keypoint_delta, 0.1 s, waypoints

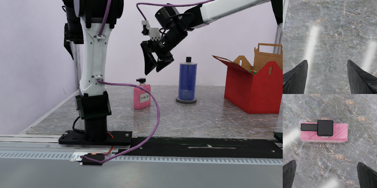R 42 129 840, -58 63 52, 66 -2 75, 68. L -235 72 820, -14 77 62, 98 1 21, 44. Camera 300, 0 26 96, 100 0 0

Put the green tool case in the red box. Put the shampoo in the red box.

R489496496498492507492495500 L500500501504500500495499499
